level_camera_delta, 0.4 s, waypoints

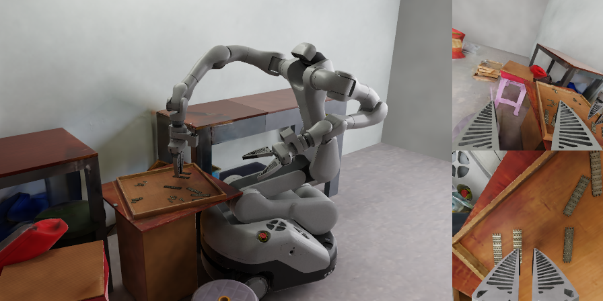R -226 767 1794, -3 100 4, -28 3 -96, 26. L 102 619 1500, -89 35 -29, -41 -32 86, 119. Camera 830, 0 34 94, 100 0 0

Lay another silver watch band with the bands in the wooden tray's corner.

R482502416505500520499 L500500500500500500499
